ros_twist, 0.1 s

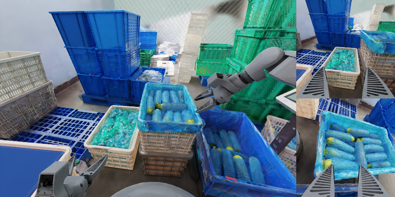R 581 -242 632, 40 45 -80, 91 -16 37, 72. L 328 261 540, 93 0 -38, 0 -100 1, 118. Base. Camera 34 25 995, 86 1 -51, 1 -100 0

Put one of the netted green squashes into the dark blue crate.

right_twist: {linear: {x: 0.000, y: 0.000, z: 0.000}, angular: {x: 0.00, y: 0.00, z: 0.00}}
right_gripper: {position: 0.072}
left_twist: {linear: {x: 0.000, y: 0.000, z: 0.000}, angular: {x: 0.00, y: 0.00, z: 0.00}}
left_gripper: {position: 0.118}
cmd_vel: {linear: {x: 0.049, y: 0.007}, angular: {z: 0.01}}
